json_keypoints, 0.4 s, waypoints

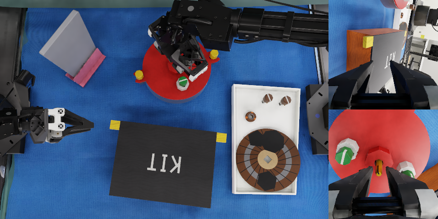R 124 -22 120, -1 1 -100, -76 -65 0, 20. L -36 182 135, 10 -87 -48, 6 -47 88, 25. Camera -141 -7 792, 21 2 -98, 1 -100 -2
{"right": {"points": [125.1, -22.8, 239.7, 139.2, -9.2, 119.6, 108.8, -35.2, 119.8]}, "left": {"points": [-48.9, 287.0, 192.7, -34.9, 171.7, 155.1, -37.8, 192.9, 115.8]}}

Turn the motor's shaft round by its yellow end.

{"right": {"points": [126.5, -23.6, 239.8, 142.0, -9.8, 119.8, 110.2, -36.8, 119.9]}, "left": {"points": [-49.7, 287.4, 192.2, -35.0, 171.8, 155.4, -38.2, 193.3, 115.1]}}
